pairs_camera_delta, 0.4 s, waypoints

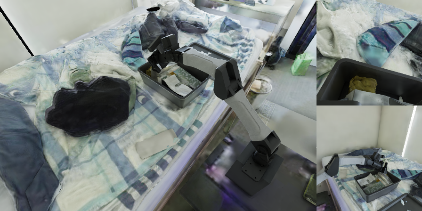R -3 -234 1004, -59 -10 80, 55 -78 31, 74. Camera 722, -4 -65 -76

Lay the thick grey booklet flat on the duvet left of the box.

position x=+5 y=-14 z=-12 rotation rx=+0.6 ry=-1.1 rz=+1.1 grip=-1
